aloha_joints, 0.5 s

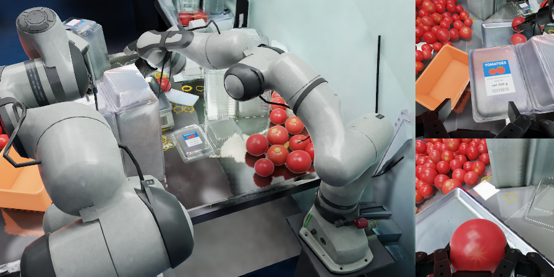R joints 26 63 3 -56 51 146 -60, 777 183 133, 30 67 -68, 79 -57 -22, 67. L joints 5 -63 4 -161 1 127 7, 353 350 390, 49 0 -87, -1 -100 -1, 88. Camera -538 251 1007, 70 -22 -68, -31 -95 0
[0.085, -1.100, 0.069, -2.807, 0.013, 2.211, 0.122, 1.00, 0.455, 1.091, 0.061, -0.975, 0.892, 2.555, -1.053, 0.76]

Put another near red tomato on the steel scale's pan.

[0.085, -1.100, 0.069, -2.807, 0.013, 2.211, 0.122, 1.00, 0.463, 1.152, 0.055, -0.896, 0.874, 2.548, -1.024, 0.38]
